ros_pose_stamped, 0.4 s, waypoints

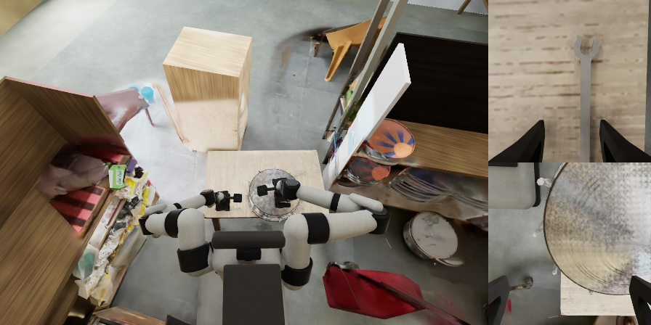R 308 -165 232, 2 2 -100, 100 4 2, 89. L 349 79 16, 0 -34 -94, -100 1 0, 41. Camera -158 27 1344, 51 -2 -86, -1 -100 2
right_pose: {position: {x: 0.3076, y: -0.1647, z: 0.2319}, orientation: {x: 0.692, y: 0.721, z: 0.011, w: 0.000}}
right_gripper: {position: 0.0892}
left_pose: {position: {x: 0.3487, y: 0.0788, z: 0.0164}, orientation: {x: 0.694, y: -0.700, z: 0.121, w: 0.120}}
left_gripper: {position: 0.0411}

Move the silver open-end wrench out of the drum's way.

right_pose: {position: {x: 0.3074, y: -0.1647, z: 0.2317}, orientation: {x: 0.692, y: 0.721, z: 0.011, w: 0.000}}
left_pose: {position: {x: 0.3410, y: 0.0823, z: 0.0084}, orientation: {x: 0.694, y: -0.700, z: 0.117, w: 0.123}}
left_gripper: {position: 0.0369}
